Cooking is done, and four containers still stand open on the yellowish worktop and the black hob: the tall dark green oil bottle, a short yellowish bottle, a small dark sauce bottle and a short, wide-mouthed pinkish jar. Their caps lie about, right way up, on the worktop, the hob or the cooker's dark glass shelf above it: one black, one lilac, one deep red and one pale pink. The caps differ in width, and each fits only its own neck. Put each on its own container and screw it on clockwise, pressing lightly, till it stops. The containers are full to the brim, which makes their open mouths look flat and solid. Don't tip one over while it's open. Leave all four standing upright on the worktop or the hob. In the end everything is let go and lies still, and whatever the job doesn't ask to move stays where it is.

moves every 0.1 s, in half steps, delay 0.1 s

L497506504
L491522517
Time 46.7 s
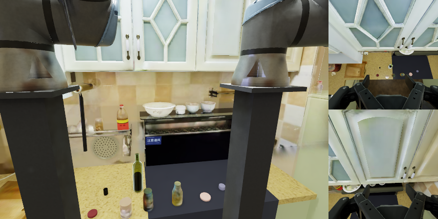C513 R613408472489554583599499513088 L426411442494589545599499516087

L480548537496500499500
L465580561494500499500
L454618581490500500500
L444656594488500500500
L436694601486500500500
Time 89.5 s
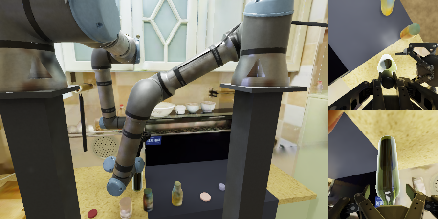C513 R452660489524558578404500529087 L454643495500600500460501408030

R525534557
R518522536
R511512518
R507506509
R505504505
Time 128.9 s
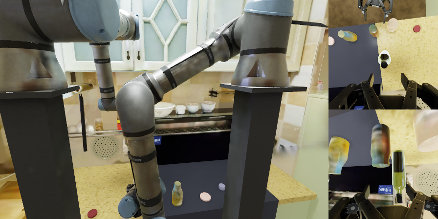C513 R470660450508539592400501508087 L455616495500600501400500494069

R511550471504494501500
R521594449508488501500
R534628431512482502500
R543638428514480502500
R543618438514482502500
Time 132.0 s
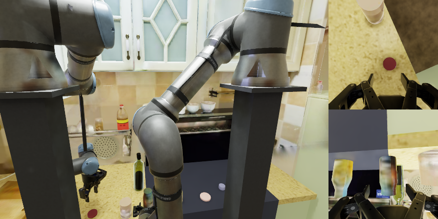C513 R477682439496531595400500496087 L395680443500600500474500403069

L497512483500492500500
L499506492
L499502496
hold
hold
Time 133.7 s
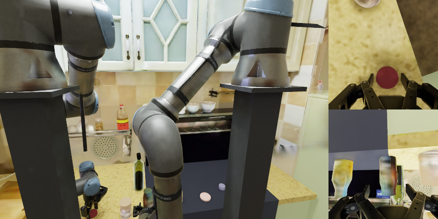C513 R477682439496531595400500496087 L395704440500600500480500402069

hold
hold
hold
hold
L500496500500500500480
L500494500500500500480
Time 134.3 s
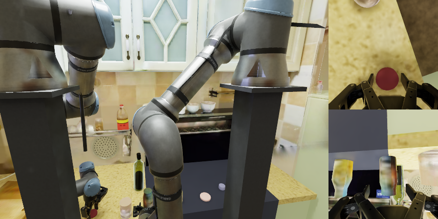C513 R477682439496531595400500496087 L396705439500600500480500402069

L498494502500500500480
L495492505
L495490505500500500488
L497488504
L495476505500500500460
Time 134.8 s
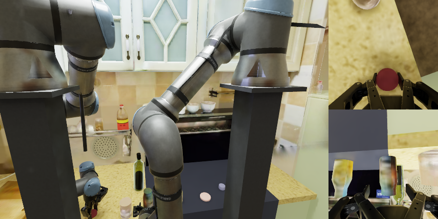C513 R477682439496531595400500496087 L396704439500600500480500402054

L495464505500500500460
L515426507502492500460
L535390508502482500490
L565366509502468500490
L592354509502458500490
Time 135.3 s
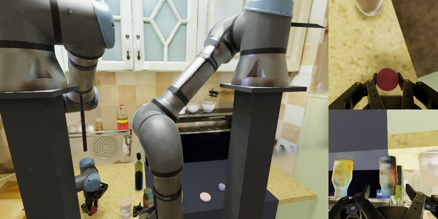C513 R477682439496531595400500496087 L398697439500600500482500402054

L610348510500450500490
L590384509500460500490
L596384510500458500490
L600382511500454502490
L610370510502450502490
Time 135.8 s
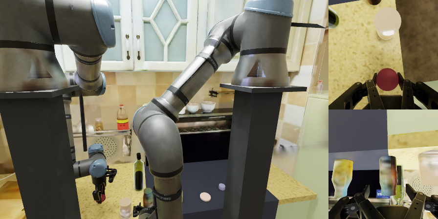C513 R477682439496531595400500496087 L412677440501600499505499400054

L620360512502446502490
L594390510502458500490
L598386508502456500490
L600384509500454500490
L612372511500448500490
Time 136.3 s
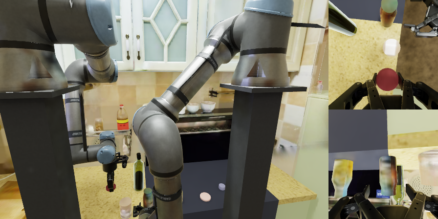C513 R477682439496531595400500496087 L428659441500600500529500404054

L590396509500458500490
L564426507500472500490
L538456504500484500490
L518476503500492500490
L508488503
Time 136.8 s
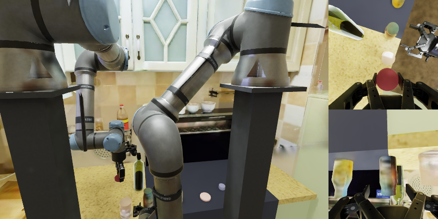C513 R477682439496531595400500496087 L440646442500600499546499411054

L503494505
L501496504
L501496504
L499498504
L499498504
L499498504
L499498504
L499498504
L499498504
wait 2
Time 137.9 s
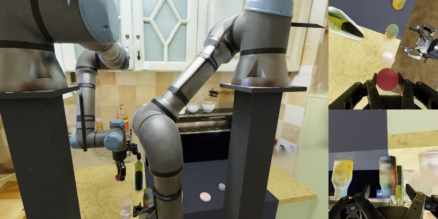C513 R477682439496531595400500496087 L440645442500600499547499412054

L504502501502498500490
L518510503500492500490
L537522508500484500490
L561538510500474500490
L584552508500464500490
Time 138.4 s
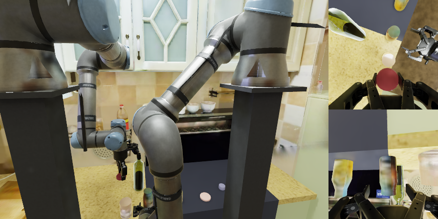C513 R477682439496531595400500496087 L443646444500600500551500414054

L602562507500456500490
L615566505500450500490
L621568502500448500490
L622566498500448500490
L615562493498452500490
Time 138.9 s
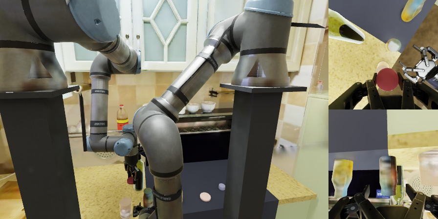C513 R477682439496531595400500496087 L457654445500600500568500427054

L599554490498458500490
L575542488498468500490
L550528490500480500490
L528518491500488500490
L515510492
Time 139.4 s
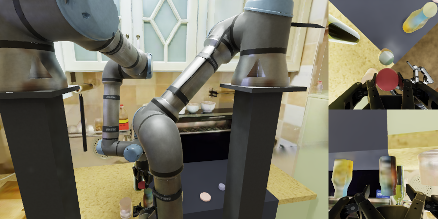C513 R477682439496531595400500496087 L471660445500600500581500442053

L507508493
L503506492
L501506494
L499504494
L499504494
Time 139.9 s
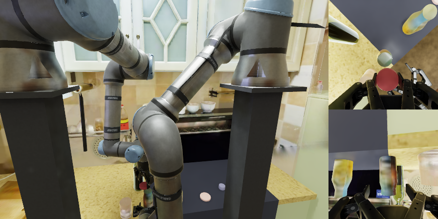C513 R477682439496531595400500496087 L472661445500600500582500443053

L499504494
L499504494
L499504494
L499504494
L499504494
L499502496
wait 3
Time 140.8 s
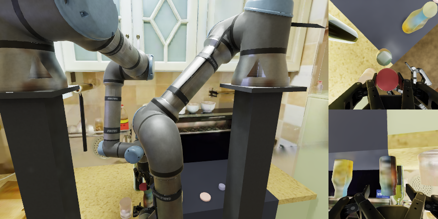C513 R477682439496531595400500496087 L472662444500600500582500443053

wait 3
L504514513
L516548537
L525580559
L528588562
L522570548
L515546531
L510526516
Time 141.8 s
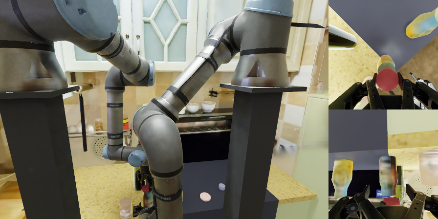C513 R477682439496531595400500496087 L475672452500600500582500443053

L505512507
L504506503
L502504500
hold
hold
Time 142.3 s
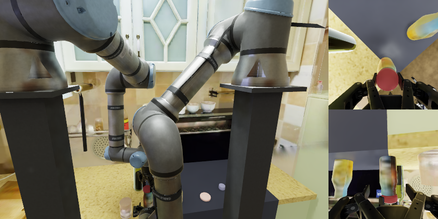C513 R477682439496531595400500496087 L476673453500600500582500443054

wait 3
L500504498
L500504498
L500504498
L500504500
L500504500
L500504500
L500504500
L500504500
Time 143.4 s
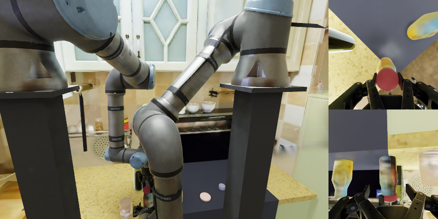C513 R477682439496531595400500496087 L476674452500600500582500443054

L500504500
L500504502
L500504502
L500504500
L500504500
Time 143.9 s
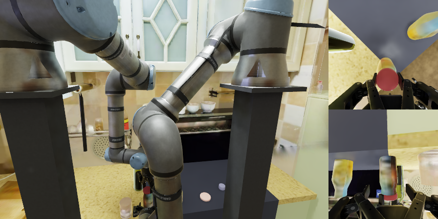C513 R477682439496531595400500496087 L476675452500600500582500443054

L500504500
L500504500
L500504500
L500504500
L500504500
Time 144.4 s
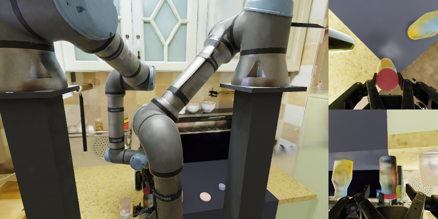C513 R477682439496531595400500496087 L476676452500600500582500443054

L500504500
hold
hold
hold
hold
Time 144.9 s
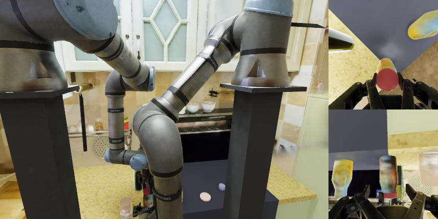C513 R477682439496531595400500496087 L476676452500600500582500443054

L500500502500500500514
L500498502500500500510
L500500502500500500510
L500502500500500500510
L500504502500500500510
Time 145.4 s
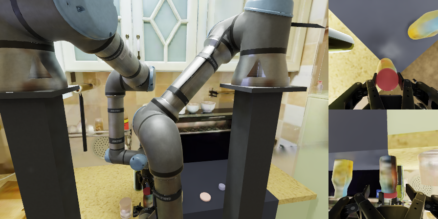C513 R477682439496531595400500496087 L476676452500600500582500443059

L500506500
L500506500
L500506500
L500506500
hold
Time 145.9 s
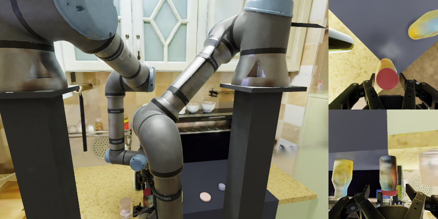C513 R477682439496531595400500496087 L476677452500600500582500443063

hold
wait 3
R500502502
R496512513496502499500
R491522527492502499500
R490532547488502498500
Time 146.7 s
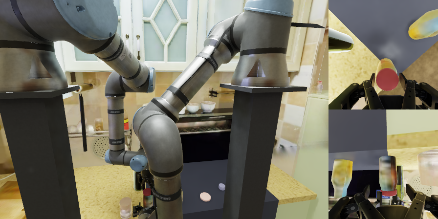C513 R477682439497532595400500496087 L476678452500600500582500443063

R489534563486500498500
R491532576486500500500
R495524580486498500500
R499514577490498500500
R504508561492498501500
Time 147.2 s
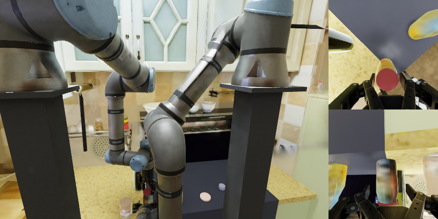C513 R475687448497539592400500497087 L476678452500600500582500443063

R505502543
R506500527
R506500515
R505500507
R504502503
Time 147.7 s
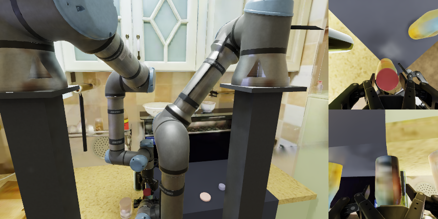C513 R475687454496541591400500496087 L476678452500600500582500443063

R504502503
R504502501
R504502501
R504502501
R504502501
R504502501
R504502501
R504502501
hold
R502500500500500500460
R502500500500500500460
R500500500500500500460
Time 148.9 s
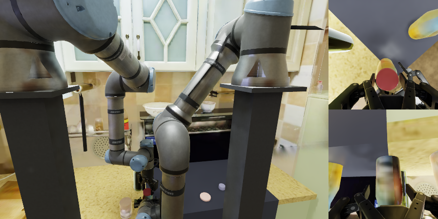C513 R475687454496541591400500496087 L476678452500600500582500443063

hold
R500500500500500500460
R500500500500500500460
R500500500500500500460
R500500500500500500460
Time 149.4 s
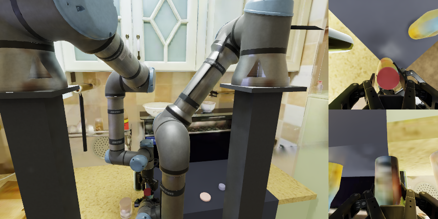C513 R475687454496541591400500496061 L476678452500600500582500443063

R500500500500500500460
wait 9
L500500498
L501500496
L501500496
L501498496500500500491
L501498496500500500491
L500498498500500500487
L500498498500500500487
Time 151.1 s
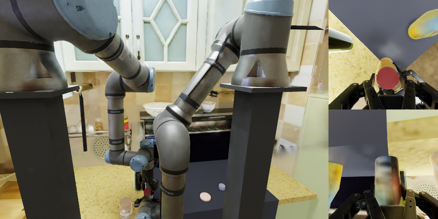C513 R475687454496541591400500496060 L476678452500600500582500443061

L500498498500500500491
L500498500500500500495
L500500500500512500460
L500502500500524500460
L500502500500544500460
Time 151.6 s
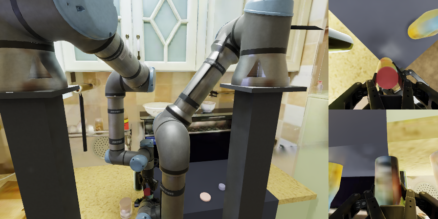C513 R475687454496541591400500496060 L476677452500600500582500442054

L500502500500560500490
L500502500500572500490
L500502500500578500490
L498502500500582500490
L498502500500584500490
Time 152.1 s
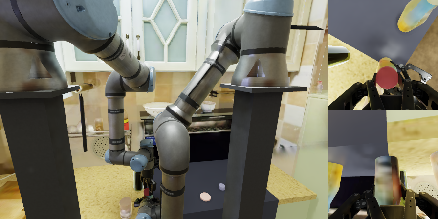C513 R475687454496541591400500496060 L476677452500600500561500421054

L498502500500582500490
L498502500500582500490
L498502500500578500490
L498502500500576500490
L498502500500572500490
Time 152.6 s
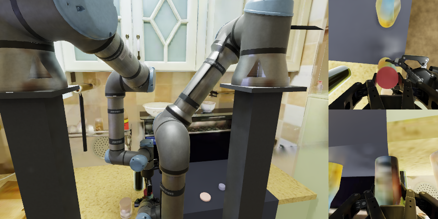C513 R475687454496541591400500496060 L476677452500600500522500402054

L498502500500568500490
L500502500500564500490
L500502500500562500490
L500502500500562500490
L500502502500562500490
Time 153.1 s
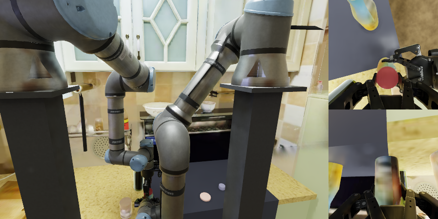C513 R475687454496541591400500496060 L476677452500600500487500401054

L498502502500562500490
L498502502500562500490
L500500500500500500490
L500500500500500500490
L500500500500490500490
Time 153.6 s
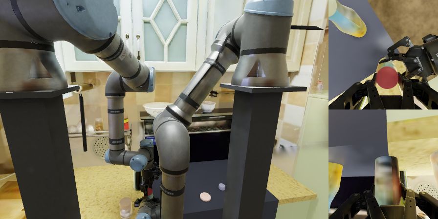C513 R475687454496541591400500496061 L476677452500600500461500408054

L500500500500494500490
L500500500500506500490
L500500500500518500490
L500500500500526500490
L500500500500532500490
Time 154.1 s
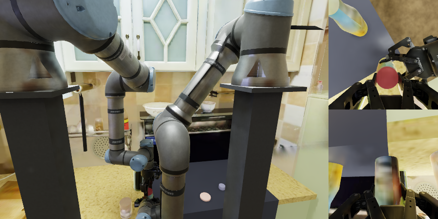C513 R475687454496541591400500496061 L476677452500600500462500407054

L500500500500536500490
L500500500500500500490
L500500500500500500490
L500500500500494500490
hold
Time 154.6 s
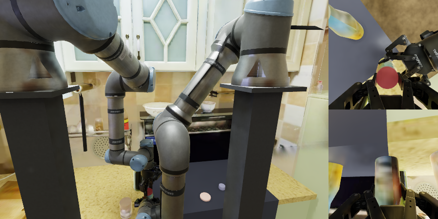C513 R475687454496541591400500496061 L476677452500600500453500411053

hold
hold
R500500500500500500527 L500500500500500500526
R500500500500500500527 L500500500500500500526
R500500500500500500527 L500500500500500500526
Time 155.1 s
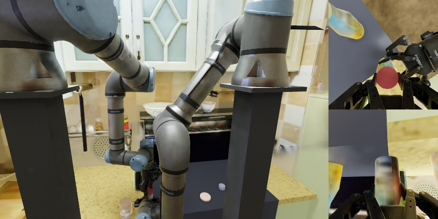C513 R475687454496541591400500496061 L476677452500600500454500411053

R500500500500500500527 L500500500500500500526
R500500500500500500527 L500500500500500500526
R500498500500500500514 L500500500500500500512
hold
hold
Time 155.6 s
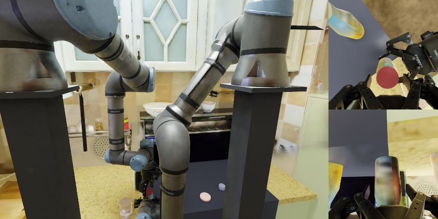C513 R475687454496541591400500496088 L476677452500600500454500411079

hold
R496498499
R496498499
hold
R495498491
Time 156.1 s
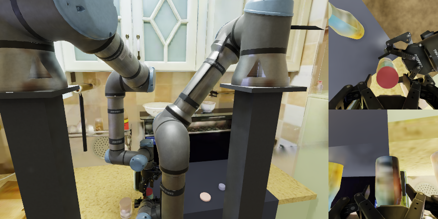C513 R475687454496541591400500496088 L476677452500600500454500411079

R493494466
R494484438
R498470415
R504456405
R510454418
R510464443
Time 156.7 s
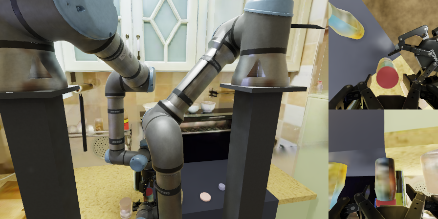C513 R475684444496542591400500496088 L476677452500600500454500411079

R508476465
R505486483
R502494490
R501498496
hold
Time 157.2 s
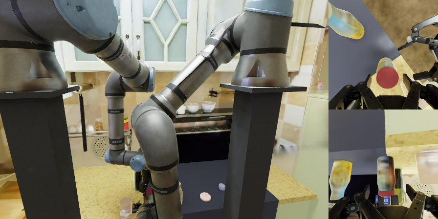C513 R476681440496541591400500496088 L476677452500600500454500411079

L500460500
L500420500
L500382500500500500508
L500358500500500500508
L500384500500500500508
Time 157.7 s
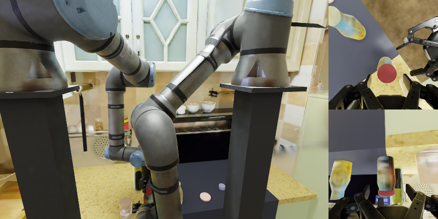C513 R476681440496541591400500496088 L476670452500600500454500411079

L500418500500500500508
L500452498500500500505
L500476498
L500490500
hold
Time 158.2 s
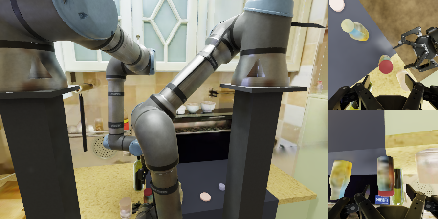C513 R476681440496541591400500496088 L476657452500600500454500411087

L500504500
L500508500
L500508500
L500510500
L500510500
L500510500
L500510500
L500510500
L500510500
L498510498
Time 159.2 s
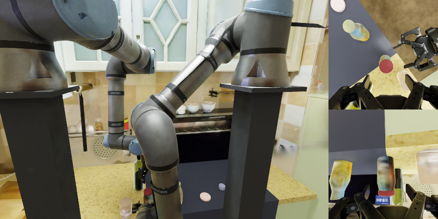C513 R476681440496541591400500496088 L476656452500600500454500411087

L498506498
L498504498
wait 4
L490504498496498499500
L462518496488496496500
L424538491477492490500
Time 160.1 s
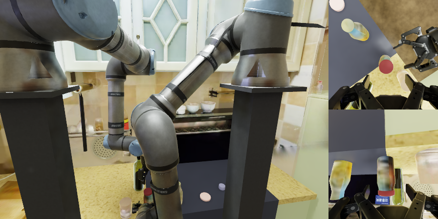C513 R476681440496541591400500496088 L476658452500600499455500411087

L381560484467488480500
L346574472459482469500
L326582459455476456500
L320580447454470446500
L327570441460464436500
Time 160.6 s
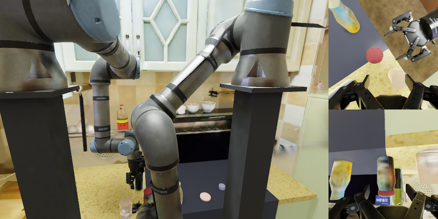C513 R476681440496541591400500496088 L455668448515597480461487409087

L344556439467462432500
L367542445477460433500
L394528454486464441500
L422516467493470454500
L451508480497480471500
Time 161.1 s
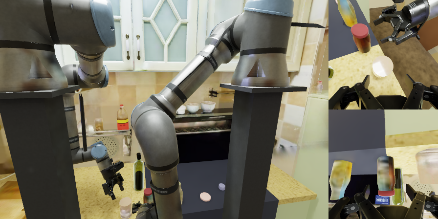C513 R476681440496541591400500496088 L435675441547584472473484405087

L471504489499488484500
L487502496499494492500
L494500499
hold
hold
